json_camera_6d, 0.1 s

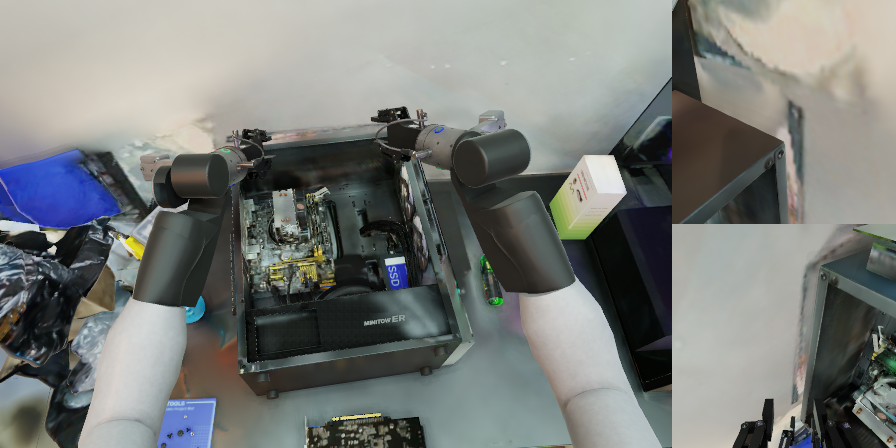R 74 -157 776, -48 -29 83, 9 92 38, 33. L -129 -140 848, 27 -32 91, -7 -95 -32, 28. Camera 878, 0 -50 -86
{"right": {"position": [0.074, -0.157, 0.776], "rotation": [0.873, -0.256, 0.415, 0.090, 0.921, 0.379], "gripper": 0.033}, "left": {"position": [-0.129, -0.140, 0.848], "rotation": [-0.961, -0.020, 0.276, -0.072, -0.946, -0.317], "gripper": 0.028}}

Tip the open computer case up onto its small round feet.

{"right": {"position": [0.074, -0.158, 0.776], "rotation": [0.873, -0.256, 0.415, 0.089, 0.921, 0.380], "gripper": 0.032}, "left": {"position": [-0.131, -0.141, 0.852], "rotation": [-0.959, 0.003, 0.285, -0.089, -0.953, -0.291], "gripper": 0.028}}
